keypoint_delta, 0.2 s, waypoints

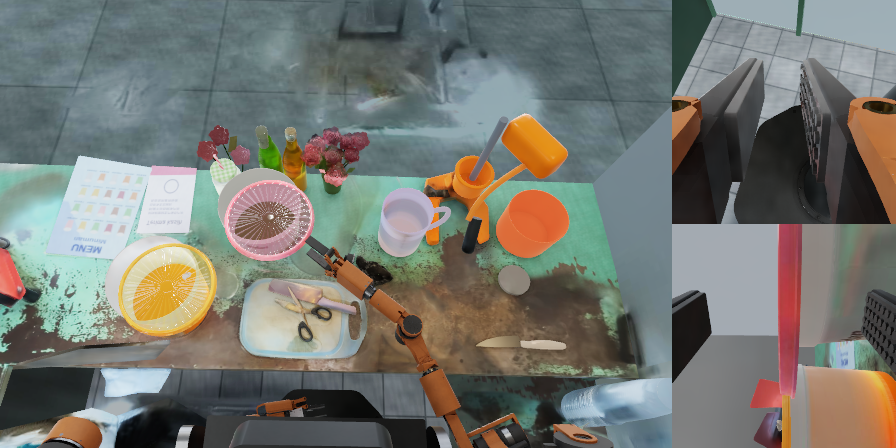R -52 1074 463, -77 0 63, 0 100 1, 71. L -22 1321 81, 69 71 17, 24 -1 -97, 18. Camera 1291, 2 90 44, 100 -2 0

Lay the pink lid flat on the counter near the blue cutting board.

R487502506500494500500503500 L500500500501500495499500504
